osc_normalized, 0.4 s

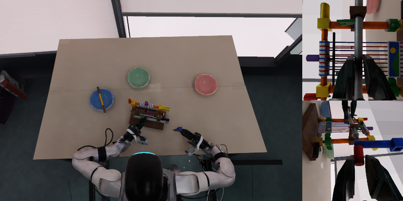R 240 -163 117, 50 84 20, -13 -15 98, 14. L 297 15 135, 74 -67 -1, -1 0 -100, 12. Camera -1 -8 1077, 39 -1 -92, -1 -100 0

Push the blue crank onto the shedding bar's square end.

[0.000, 0.000, 0.000, 0.000, 0.000, 0.000, 0.99, 0.007, 0.039, 0.000, 0.000, 0.000, 0.000, 1.00]
